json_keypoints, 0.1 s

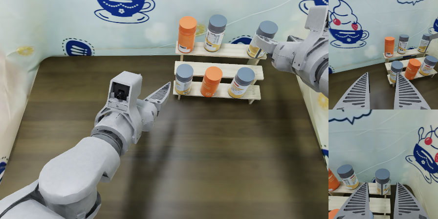R 638 -208 241, 83 -4 -55, -4 -100 0, 75. L 527 117 205, 82 -26 -51, -31 -95 0, 72. Camera 227 78 663, 44 2 -90, 0 -100 -2
{"right": {"points": [538.0, -203.4, 307.7, 639.8, -160.6, 241.0, 635.7, -255.0, 241.2]}, "left": {"points": [428.8, 148.5, 265.5, 513.3, 73.3, 204.5, 541.5, 160.9, 204.9]}}

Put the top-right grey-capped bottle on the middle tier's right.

{"right": {"points": [538.1, -203.2, 307.7, 639.9, -160.1, 240.8, 635.6, -255.5, 241.1]}, "left": {"points": [428.9, 148.9, 267.1, 513.6, 73.4, 206.5, 541.8, 161.5, 206.8]}}
